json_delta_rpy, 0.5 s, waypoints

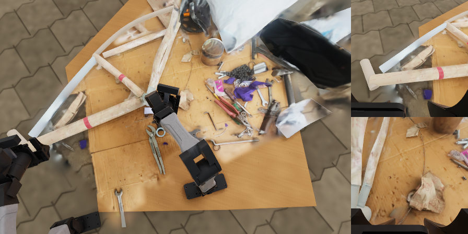R 414 -246 62, 56 -37 -74, -51 -86 4, 54. L 333 308 224, 72 0 -69, 1 -100 1, 73. Camera 119 -194 1046, 23 -7 -97, -28 -96 0

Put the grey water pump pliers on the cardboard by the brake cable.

{"right": {"position": {"x": -176.8, "y": 113.7, "z": -0.2}, "rotation": {"roll": 0.1, "pitch": -2.3, "yaw": 31.0}, "grip": 0.96}, "left": {"position": {"x": -0.1, "y": 0.0, "z": -0.3}, "rotation": {"roll": 0.0, "pitch": 0.1, "yaw": 0.0}, "grip": 1.00}}
